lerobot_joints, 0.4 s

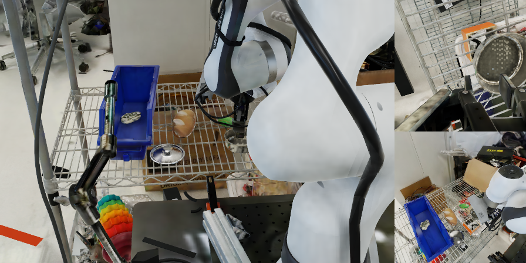R joints 10 25 -5 -136 -17 171 124, 542 57 89, 19 -4 -98, 96 -20 20, 36. Camera -456 200 713, 85 -3 -53, -3 -100 0
{"j1.pos": 10.1, "j2.pos": 24.6, "j3.pos": -5.3, "j4.pos": -136.0, "j5.pos": -16.8, "j6.pos": 171.0, "j7.pos": 123.7, "grip.pos": 40}

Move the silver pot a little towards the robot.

{"j1.pos": 10.0, "j2.pos": 26.5, "j3.pos": -5.5, "j4.pos": -136.5, "j5.pos": -17.5, "j6.pos": 173.5, "j7.pos": 122.8, "grip.pos": 41}
